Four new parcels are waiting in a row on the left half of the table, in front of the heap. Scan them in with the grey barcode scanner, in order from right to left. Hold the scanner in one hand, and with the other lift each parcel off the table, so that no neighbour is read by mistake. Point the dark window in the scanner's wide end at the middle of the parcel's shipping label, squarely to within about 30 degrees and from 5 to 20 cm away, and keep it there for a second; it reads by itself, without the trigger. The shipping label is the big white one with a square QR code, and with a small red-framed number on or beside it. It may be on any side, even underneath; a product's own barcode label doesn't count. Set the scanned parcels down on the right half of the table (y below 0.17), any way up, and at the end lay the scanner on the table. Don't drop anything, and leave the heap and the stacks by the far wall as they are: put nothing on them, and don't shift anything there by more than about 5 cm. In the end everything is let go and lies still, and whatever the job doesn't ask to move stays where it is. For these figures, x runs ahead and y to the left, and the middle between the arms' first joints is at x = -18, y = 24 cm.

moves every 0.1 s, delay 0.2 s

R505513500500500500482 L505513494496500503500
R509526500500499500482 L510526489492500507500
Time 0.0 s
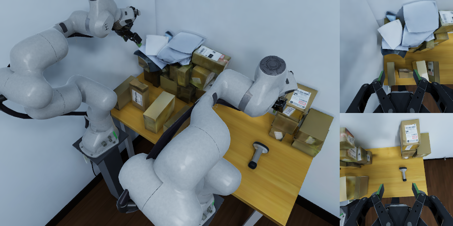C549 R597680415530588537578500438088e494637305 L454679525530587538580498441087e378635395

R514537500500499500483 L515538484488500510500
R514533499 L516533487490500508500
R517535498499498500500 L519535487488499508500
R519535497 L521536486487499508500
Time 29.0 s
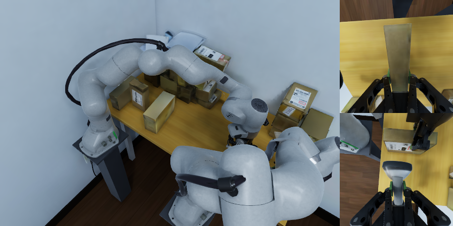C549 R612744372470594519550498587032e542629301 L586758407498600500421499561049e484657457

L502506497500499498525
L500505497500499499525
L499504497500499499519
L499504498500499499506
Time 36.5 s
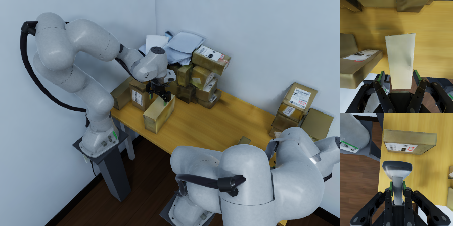C549 R612744372470593520550498587032e542629301 L485745479497600502585503447087e403611427

L509505496497498498500
L509503496497498498500
L509501496497498498500
L510499497498499497500
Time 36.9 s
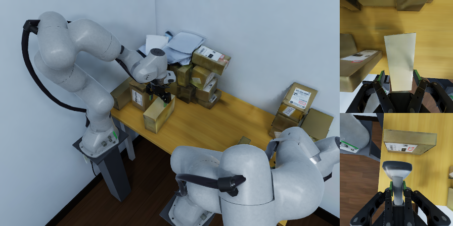C549 R612744372470593520550498587032e542629301 L484747479497600502585503447087e404611428

L510498497498499497500
L510498497498499497500
L509498497498499497500
L509498497498499497500
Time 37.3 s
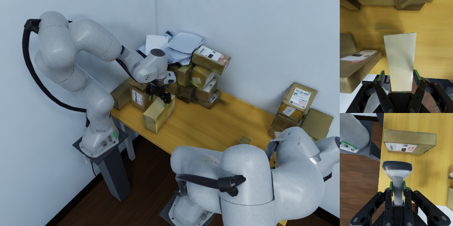C549 R612744372470593520550498587032e542629301 L485747479497600502585503447087e405611428

L509498497498499497500
L509498497498499498500
L509498496497499498500
L508499497498499498500
L508498497498499498500
L508498497498499498500
L508499497498499498500
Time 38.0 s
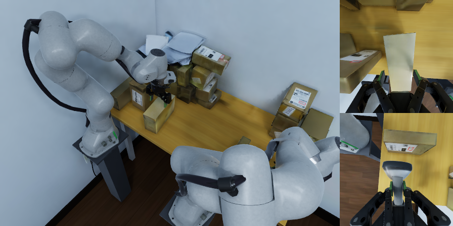C549 R612744372470593520550498587032e542629301 L485747479498600502585503448087e405611428

L507499497
L507499497
L507499497
L507499497
L507499497
L506499498
L505499498
L505499499
L504499499
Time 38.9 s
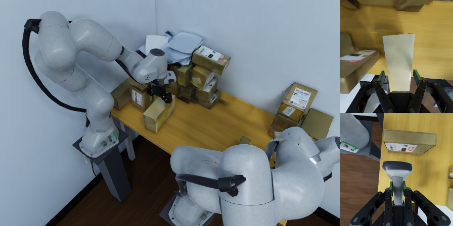C549 R612744372470593520550498587032e542629301 L486747478499600501586501449087e405611428

L504498499
L504498499
L504498499
L503499499
L502499499
L501503499
L501506499
L501508499
L501510499
L500513499
L499514500
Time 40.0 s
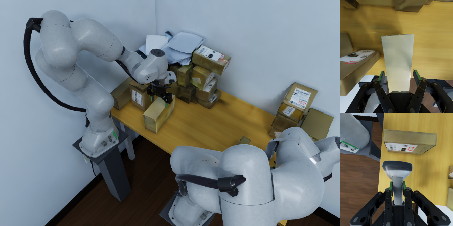C549 R612744372470593520550498587032e542629301 L487748478500600501586501449087e407611430

L498512500
L497511500
L497511501
L497511501
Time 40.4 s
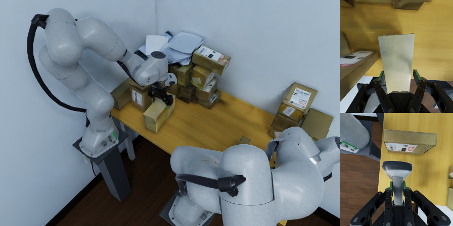C549 R612744372470593520550498587032e542629301 L487751478500600500586500449087e410610433

L497511502
L496512502
L496509502
L496506502
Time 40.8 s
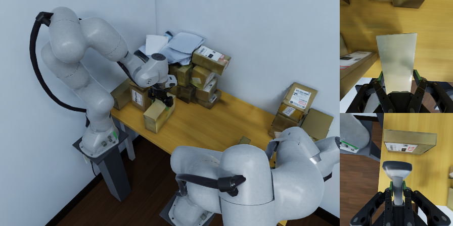C549 R612744372470593520550498587032e542629301 L488754478500600500586500448087e412610435

L496503502
L496501503
L496500503
L497500502
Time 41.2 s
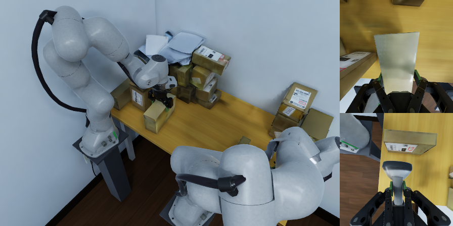C549 R612744372470593520550498587032e542629301 L487755478500600499586500449087e414610436

L497500502
L497500502
L497500502
L497500502
L497500502
L497500502
L498499502
L499499502
L499499501
